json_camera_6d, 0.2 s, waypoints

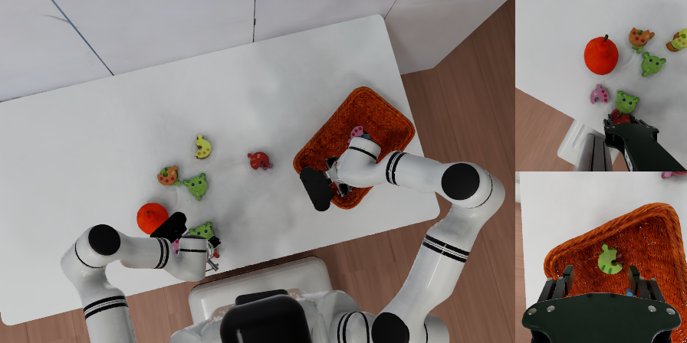R 191 16 1289, 1 13 99, -42 -90 12, 62. L -134 206 1374, -1 12 99, 75 -65 9, 50. Camera 1417, 0 -13 -99
{"right": {"position": [0.191, 0.016, 1.289], "rotation": [-0.908, 0.417, -0.049, -0.419, -0.900, 0.117], "gripper": 0.062}, "left": {"position": [-0.134, 0.206, 1.374], "rotation": [-0.661, -0.746, 0.084, 0.751, -0.655, 0.090], "gripper": 0.050}}

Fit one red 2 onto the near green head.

{"right": {"position": [0.191, 0.016, 1.289], "rotation": [-0.909, 0.415, -0.047, -0.418, -0.901, 0.118], "gripper": 0.063}, "left": {"position": [-0.133, 0.206, 1.376], "rotation": [-0.660, -0.747, 0.085, 0.751, -0.654, 0.088], "gripper": 0.038}}
